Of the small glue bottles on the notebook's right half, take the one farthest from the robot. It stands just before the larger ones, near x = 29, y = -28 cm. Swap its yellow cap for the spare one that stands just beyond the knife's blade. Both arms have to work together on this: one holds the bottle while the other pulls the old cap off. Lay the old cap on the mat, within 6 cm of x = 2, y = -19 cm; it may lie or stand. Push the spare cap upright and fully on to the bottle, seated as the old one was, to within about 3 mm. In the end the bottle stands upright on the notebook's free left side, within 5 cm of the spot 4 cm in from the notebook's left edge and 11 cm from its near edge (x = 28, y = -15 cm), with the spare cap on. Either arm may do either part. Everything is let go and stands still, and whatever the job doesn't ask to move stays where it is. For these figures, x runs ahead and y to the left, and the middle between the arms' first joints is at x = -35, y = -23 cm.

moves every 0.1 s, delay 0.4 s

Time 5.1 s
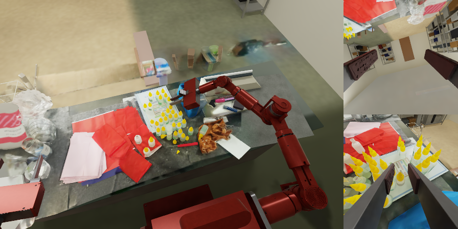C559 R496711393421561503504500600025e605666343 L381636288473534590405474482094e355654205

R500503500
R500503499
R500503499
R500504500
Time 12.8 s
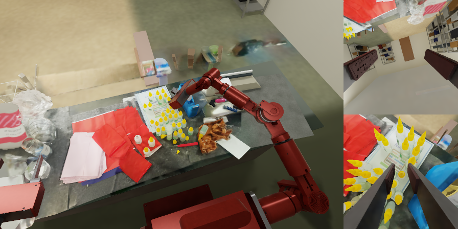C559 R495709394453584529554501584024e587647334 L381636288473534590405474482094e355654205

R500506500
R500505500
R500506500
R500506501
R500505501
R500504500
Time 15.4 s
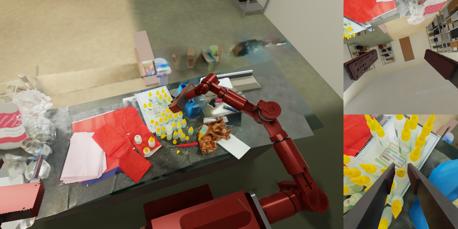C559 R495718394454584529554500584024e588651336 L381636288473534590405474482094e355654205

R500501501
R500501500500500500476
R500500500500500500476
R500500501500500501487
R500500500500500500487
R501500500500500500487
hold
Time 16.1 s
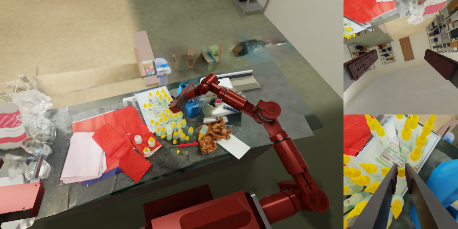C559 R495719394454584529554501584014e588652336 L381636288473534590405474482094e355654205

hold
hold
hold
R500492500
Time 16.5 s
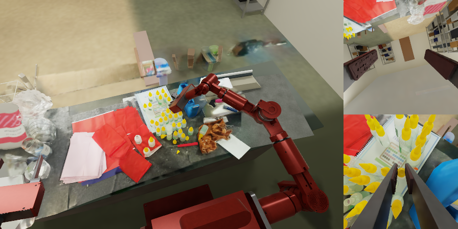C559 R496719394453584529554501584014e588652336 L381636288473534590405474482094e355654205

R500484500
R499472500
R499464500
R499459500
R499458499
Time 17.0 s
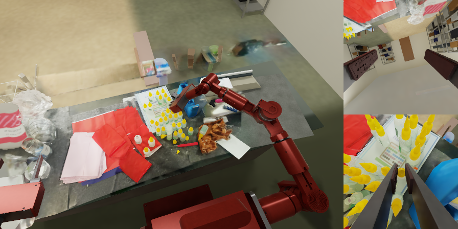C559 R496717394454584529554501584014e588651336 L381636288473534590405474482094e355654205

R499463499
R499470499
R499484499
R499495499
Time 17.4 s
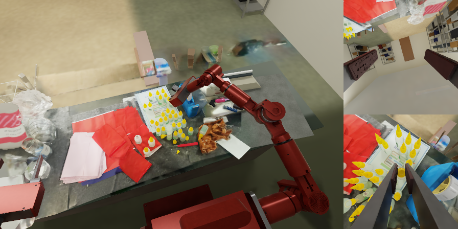C559 R496702394454584529554501584014e585645332 L381636288473534590405474482094e355654205

hold
hold
hold
R495498495e500498499
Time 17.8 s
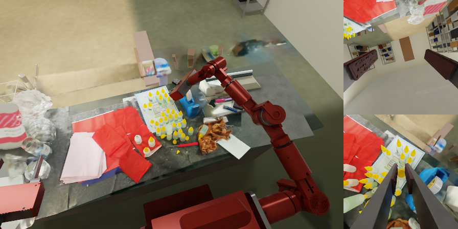C559 R496692395454583530555501584014e581642329 L381636288473534590405474482094e355654205

R481493481501499501490e496492494
R466489461e493485488
R458487445502498501490e490481482
R458492436502497501490e490478479
R464498434500498500490e489479478
R475505440e489483478
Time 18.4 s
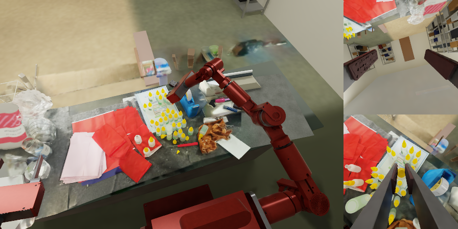C559 R491690388453583529554501584014e580639327 L381636288473534590405474482094e355654205

R484508451500499499490e492486482
R492506471500500499490e495492488
R497502489e496497495
R500501498
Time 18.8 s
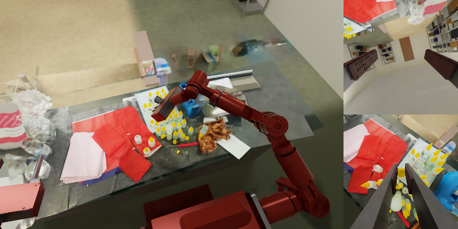C559 R475688362452583528552501585014e575632319 L381636288473534590405474482094e355654205

hold
hold
hold
hold
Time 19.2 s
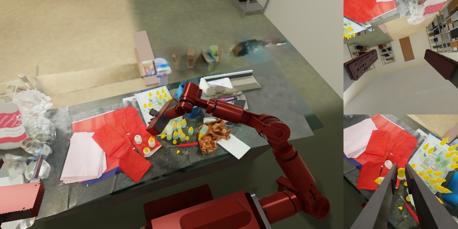C559 R471691350453584527551501586014e573628314 L381636288473534590405474482094e355654205

L502501502499501500500e500499501
L507505507496504502500e501496504
L515510513492508504500e502492507
L523516519488512504500e503489512
L531522524485515505500e504486516
L537526527483519505500e505485521
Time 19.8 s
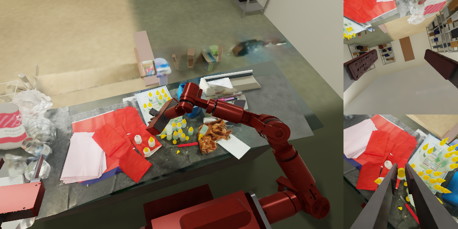C559 R471691350452584527551501586014e573628314 L382636289474535590405473483094e355653205

L543530529482522505500e506485526
L548533531482524503500e507486531
L551536531483525501500e509488535
L554537530484526499500e510491539
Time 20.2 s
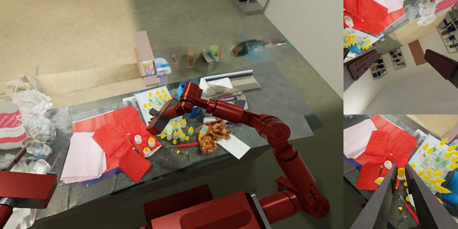C559 R471691350452584527551501586014e573628314 L393643297489550586407465508094e356649211

L556538530485526497500e512494543
L556538531487525495500e514498546
L556538532489524493500e516503547
L555539532491522492500e518507547
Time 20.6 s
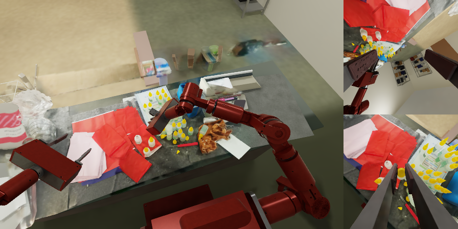C559 R471691350452584527551501586014e573628314 L413657310515570570419469549094e359644224

L552539532493519491500e519512546
L549539531495516490500e519517544
L546538531496514490500e520520541
L542537529498511491500e521521537
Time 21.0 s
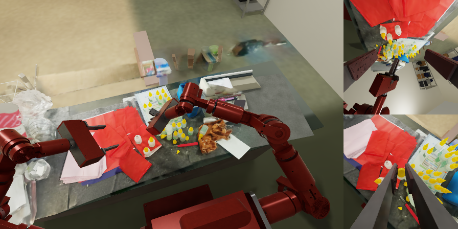C559 R471691350452584527551501586014e573628314 L437672324543578546442485580094e365644243

L537537526499508492500e519522532
L532535523499506493500e518522527
L527530520500505494500e517520522
L521525516501504495500e514517517
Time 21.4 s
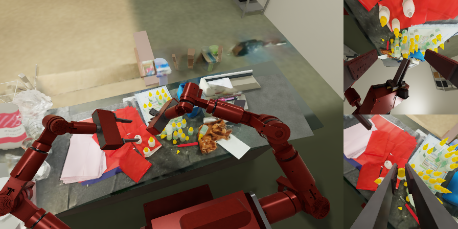C559 R471691350452584527551501586014e573628314 L457687337563572529461497592094e373650260

L515519511500502497500e510513512
L509511506e506507507
L504504502e502503502
hold
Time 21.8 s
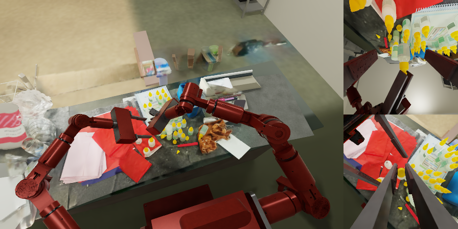C559 R471691350452584527551501586014e573628314 L469701347572566524469500595094e380658271

hold
hold
hold
L501499501501500499475
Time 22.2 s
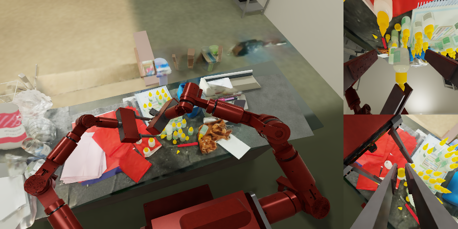C559 R471691350452584527551501586014e573628314 L472705349573565522470501595094e382661274

L502498501501500499475
L502498501500500500465
L503498501500500500474
L502500500500500500460
L500500500500500500460
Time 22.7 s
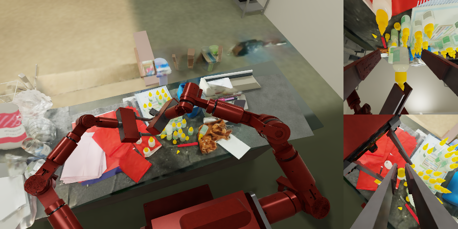C559 R471691350452584527551501586014e573628314 L472705350573564523470500595077e382662274

L500500500500500500466
L500500500500500500470
L500500500500501500470
L500500500500501500470
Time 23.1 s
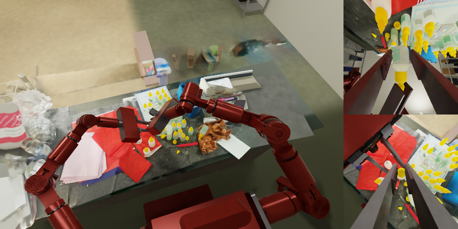C559 R471691350452584528551501586014e573628314 L473704350573564523470500595033e383662274

hold
hold
hold
hold
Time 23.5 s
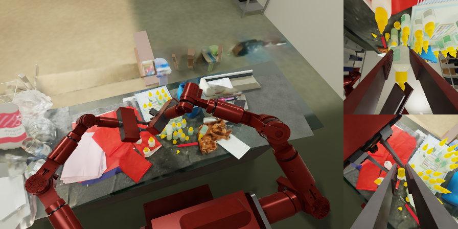C559 R471691351452583528551501586014e573628314 L473704350573564523470500596030e383662274

R500500500500500500521
R500500500500500500521
R500500500500500500513
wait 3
R500503500
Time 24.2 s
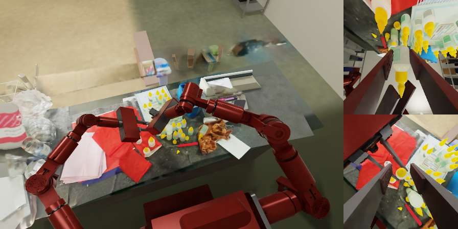C559 R471691351452583528551501586034e573628314 L473704350573564523470500596030e383662274

R500506501
R500508501
R500508501
R500504500500500500466
R500501500500500500466e500504504
R500500500500500500480e500504504
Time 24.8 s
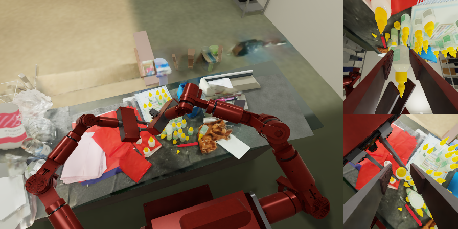C559 R471692351452583528552501586034e574628315 L473704350573564523471500596030e383662274

R500500501500500500480
R500500501500500500480
R500495500
R500490499
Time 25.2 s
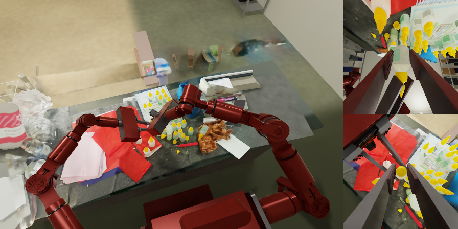C559 R471693351452583528552501586020e574629316 L473704350573564523470500595030e383662274

R500485500
R500481500
R505478493
R509476487
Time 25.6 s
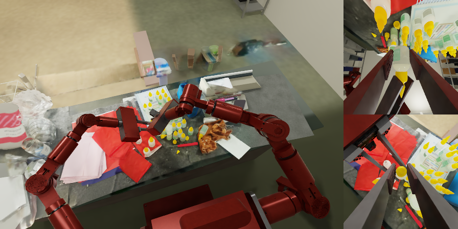C559 R472693351452583528552501586020e574629316 L473704350574563523470500595030e383662274

R510479486
R510483488e510492500
R506491493e506498503
R501497499
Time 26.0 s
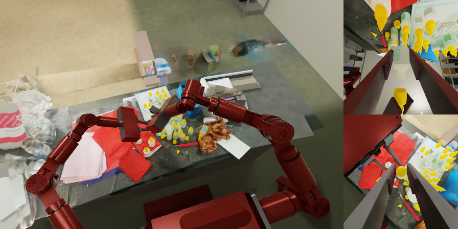C559 R473684350452583528552500586020e575626314 L473704350574564523471500596030e383662274

hold
hold
hold
R501502500e499501501
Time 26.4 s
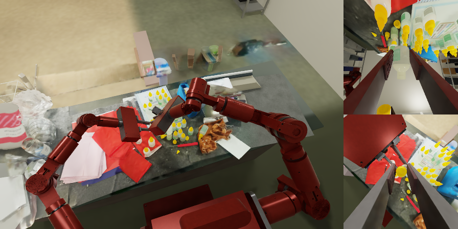C559 R476678345452583528551501586020e578623313 L473704350574564523471500596030e383662274

R502508499499502499490e498502501
R503515498499504497490e496504501
R505522497499505497490e495505502
R506529495500507496490e496506503
R508533494500508496490e494507503
R509536492500508496490e495507503
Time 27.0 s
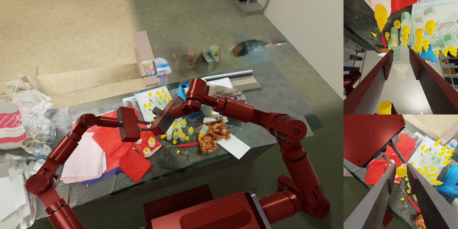C559 R476681345454584528554501584020e578624313 L473704350574564523471500596030e383662274

R510538492500509497490e494508503
R510539491501509498490e494509504
R511538489502509498490e493510504
R511536488502509499490e492510503
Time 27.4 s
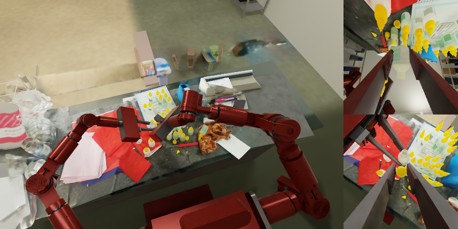C559 R480693343462587532563499578020e576626314 L473704350574564523471500596030e383662274

R510535487502508500490e493510503
R509533487502507501490e493510503
R508530486501506502490e494510503
R508526485501505502490e495509503
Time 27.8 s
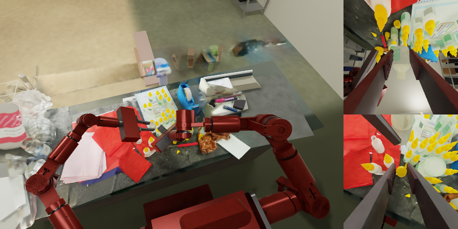C559 R484710338470587538573496568020e573630316 L473704350574564523471500596030e383662274

R507523485501504503490e495509502
R505520486501503503490e496508502
R504517488500502503490e496507501
R503513489500502503490e497505501
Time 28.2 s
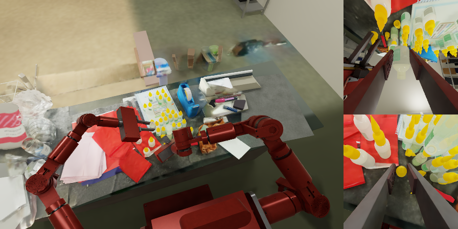C559 R488723333473586543581496559020e570634317 L473704350574564523471500596030e383662274

R502509492e498504501
R500505496500500501490e499502501
R500502498e500500501
hold
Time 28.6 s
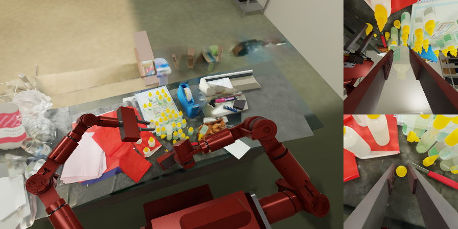C559 R491730328471585545583499555020e568637317 L473704350574564523471500596030e383662274

hold
hold
hold
R499503500
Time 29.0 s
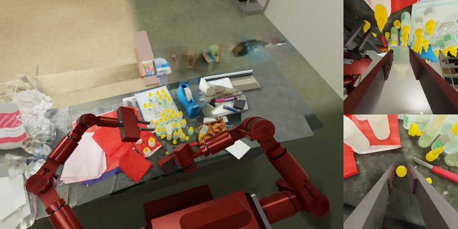C559 R491733325470584545584500554020e568638317 L473704350574564523471500596030e383662274

R500507501
R500508500
R500507500e500517511
R500504500500500500514e501513509
R500502499499500501512
R501501499500500500507
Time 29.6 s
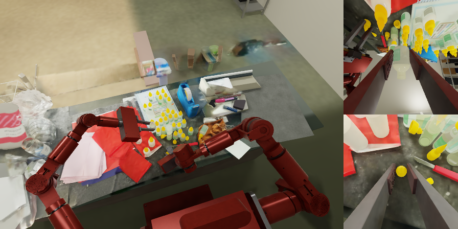C559 R491735326470584545584500554020e567639318 L473704350574564523471500596030e383662274

hold
hold
hold
R500484500
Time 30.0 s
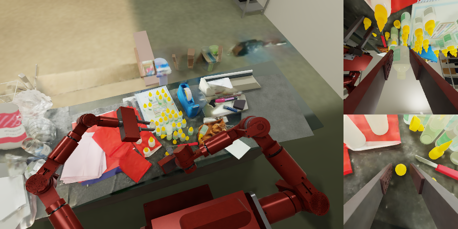C559 R491736326470584545584501555033e567643320 L473704350574564523471500596030e383662274

R501467501500501500500
R505467506499507500500
R510474510499513500500e504496501
R513480513498517499500e501501501
R514483514498518499500
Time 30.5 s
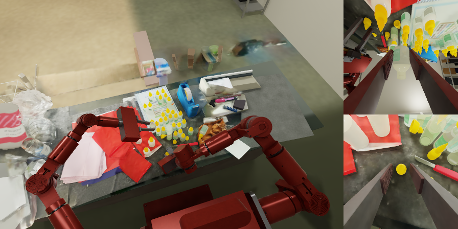C559 R491732325470584545584500555033e568641320 L473704350574564523471500596030e383662274

R515485514498518499500
R515485514498518499500
R512487512499516500500
R510489510499513500500e498504501
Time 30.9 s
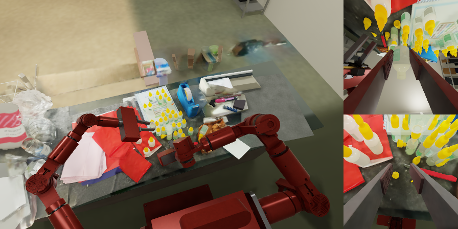C559 R495722330480585548593501537033e570638319 L473704350574564523471500596030e383662274

R506494505499507499500e499506503
R502499501
hold
hold
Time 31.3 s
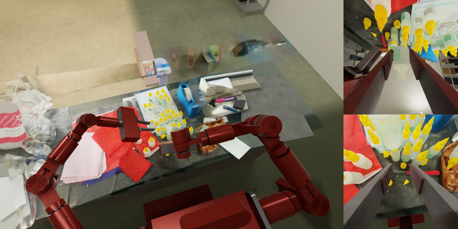C559 R501716336493586550599501513033e569636318 L473704350574564523471500596030e383662274

hold
R499519507500498500500e501510507
R499555515500493500500e503528519
R500563513500491500500e503533521
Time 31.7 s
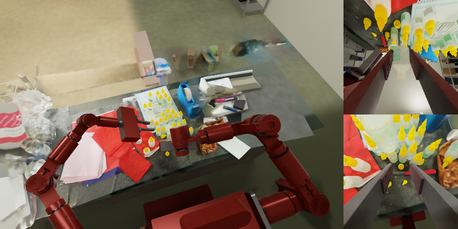C559 R502715336495587549600500509033e569639319 L473704350574564523471500596030e383662274

R501533505500495500500e502518511
R500507500
hold
hold
hold
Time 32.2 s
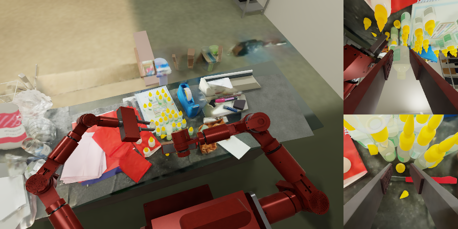C559 R502732341492587549599500516033e569647324 L473704350574564523471500596030e383662274

R499504502
R499507503
R498507503
R498506503
R499504502500500500467e501511505
R500501501500500500468e501509505
